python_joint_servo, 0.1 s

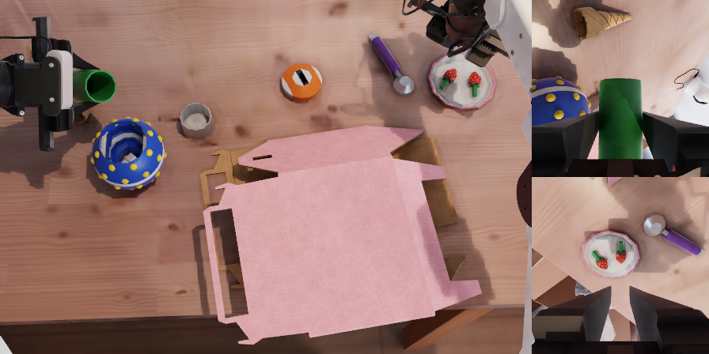R joints 7 135 128 -70 16 45, 509 -277 118, 24 -22 -95, 63 78 -2, 20. L joints 6 112 86 -38 39 102, 463 251 128, 39 -58 -72, 85 -6 52, 43. Camera -2 29 885, 39 -2 -92, -4 -100 0
right.servo_j([0.126, 2.359, 2.227, -1.216, 0.276, 0.777])
right.gripper.move(0.020)
left.servo_j([0.109, 1.949, 1.494, -0.669, 0.672, 1.786])
left.gripper.move(0.043)

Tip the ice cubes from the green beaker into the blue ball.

left.servo_j([0.130, 2.082, 1.661, -0.827, 0.827, 1.725])
left.gripper.move(0.030)
